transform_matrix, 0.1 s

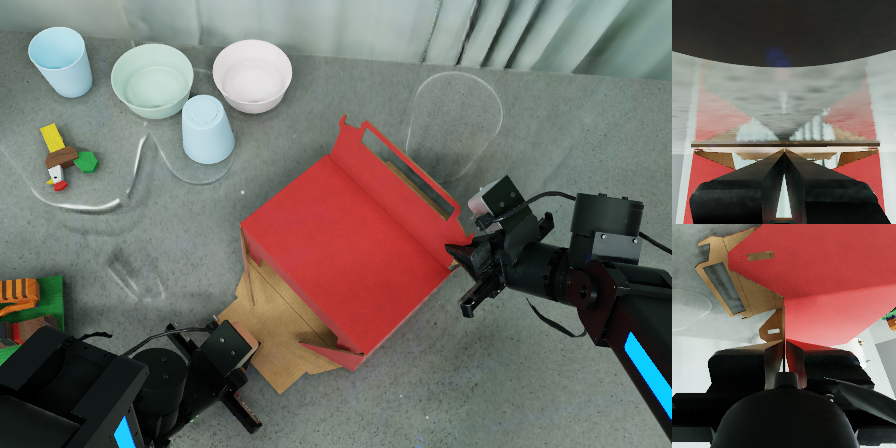R 439 -203 165, 47 59 -66, -67 72 17, 3. L 353 42 12, 57 -63 -52, 74 67 1, 0. Camera 168 6 853, 40 -9 -91, -2 -100 8
right matrix: -0.578 -0.670 0.466 0.439 -0.363 0.723 0.588 -0.203 -0.731 0.171 -0.661 0.165; gripper: 0.003
left matrix: -0.344 0.745 0.572 0.353 0.391 0.667 -0.634 0.042 -0.854 0.006 -0.521 0.012; gripper: 0.000

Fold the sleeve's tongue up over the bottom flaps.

right matrix: -0.579 -0.670 0.466 0.439 -0.362 0.722 0.589 -0.202 -0.731 0.172 -0.661 0.165; gripper: 0.000
left matrix: -0.369 0.739 0.564 0.351 0.402 0.674 -0.620 0.044 -0.838 -0.002 -0.546 0.007
